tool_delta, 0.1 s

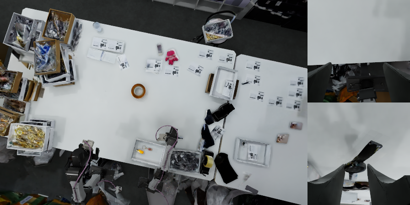R 196 1458 -233, 18 98 -5, 0 5 100, 37. L -453 1196 -281, 13 88 46, 97 -1 -25, 87. Camera 1503, 0 100 5, 100 0 0

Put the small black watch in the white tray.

R529480454495499504463 L500500500500500500500
